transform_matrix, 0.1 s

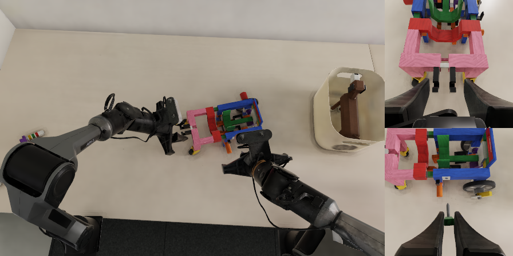R 212 -138 157, 50 11 -86, 22 -97 1, 11. L 298 47 94, 17 -63 -75, -96 -27 1, 44. Camera -3 0 878, 37 2 -93, 6 -100 0
right matrix: 0.835 0.225 0.503 0.212 0.199 -0.974 0.105 -0.138 0.514 0.012 -0.858 0.157; gripper: 0.011
left matrix: 0.208 -0.963 0.173 0.298 -0.726 -0.271 -0.632 0.047 0.656 0.006 -0.755 0.094; gripper: 0.044

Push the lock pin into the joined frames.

right matrix: 0.834 0.224 0.504 0.212 0.198 -0.975 0.105 -0.138 0.514 0.012 -0.857 0.157; gripper: 0.000
left matrix: 0.200 -0.962 0.185 0.305 -0.722 -0.272 -0.636 0.039 0.663 -0.006 -0.749 0.091; gripper: 0.046
